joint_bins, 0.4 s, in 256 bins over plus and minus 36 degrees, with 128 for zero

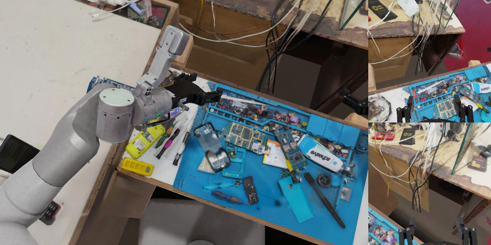R joints -4 15 23 -116 -12 55 51, 459 -336 157, 79 21 -58, 27 -96 1, 70. L joints -31 42 36 -116 -96 53 29, 443 37 198, 48 -64 -60, -56 -75 35, 70. Camera 155 71 985, 25 1 -97, 4 -100 0

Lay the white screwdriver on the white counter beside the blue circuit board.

128 128 128 128 128 128 128 255 91 128 191 129 72 123 198 255
